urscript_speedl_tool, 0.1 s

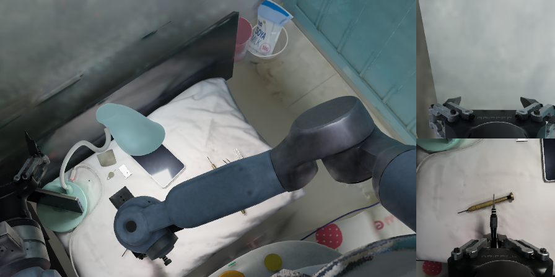R -119 1169 126, -3 100 -2, 77 4 64, 11. L -355 823 257, -40 29 87, 91 2 41, 104. Camera 1284, 0 95 31, 100 0 0

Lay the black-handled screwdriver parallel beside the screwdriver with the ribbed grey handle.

speedl(in_tool([-0.003, 0.001, 0.000, 0.00, 0.00, 0.00]), a=5) # right
rq_move(255) # right
speedl(in_tool([0.000, 0.000, 0.000, 0.00, 0.00, 0.00]), a=5) # left
rq_move(0) # left
